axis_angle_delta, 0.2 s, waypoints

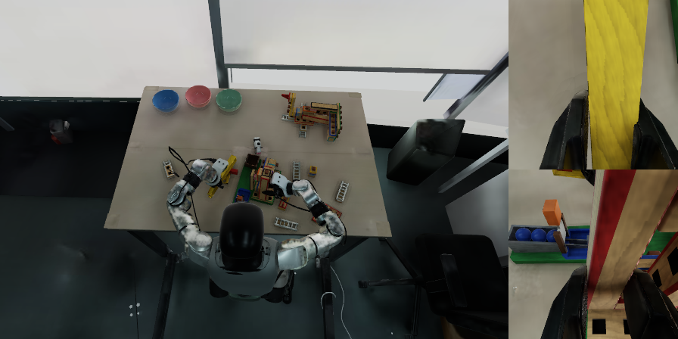R 299 -63 97, 17 85 -50, 97 -22 -4, 25. L 340 137 49, 23 -13 -97, -44 -90 1, 21. Camera -180 -18 1139, 48 0 -88, 4 -100 2

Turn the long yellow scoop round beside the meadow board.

right position: 0.0 0.0 0.0; rotation: 0.33 0.19 -0.92 0.1; gripper: 0.0
left position: -0.1 -0.1 -0.1; rotation: -0.19 0.69 -0.70 0.6; gripper: 0.0
